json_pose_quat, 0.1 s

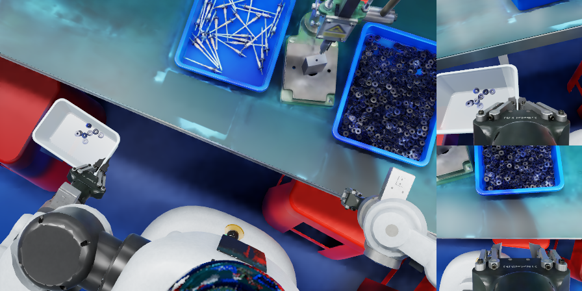R 292 -199 110, 24 1 -97, 3 -100 0, 51. L 154 359 -28, 71 -1 -70, -14 -98 -14, 3. Camera 92 39 1241, 16 7 -99, 42 -91 0
{"right": {"position": [0.292, -0.199, 0.110], "rotation": [0.002, -0.992, -0.017, -0.121], "gripper": 0.051}, "left": {"position": [0.154, 0.359, -0.028], "rotation": [0.035, -0.918, 0.093, -0.383], "gripper": 0.003}}

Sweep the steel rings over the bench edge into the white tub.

{"left": {"position": [0.163, 0.372, 0.029], "rotation": [0.041, -0.918, 0.080, -0.386], "gripper": 0.000}}
